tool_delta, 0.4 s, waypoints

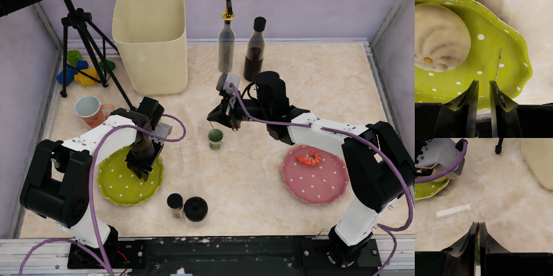R -1 794 499, -93 28 24, 25 2 97, 1. L -194 910 376, 1 100 4, 92 0 -40, 11. Camera 953, -1 88 48, 100 1 0

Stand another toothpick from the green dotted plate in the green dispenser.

R487504505499502497499 L501500514500503502499
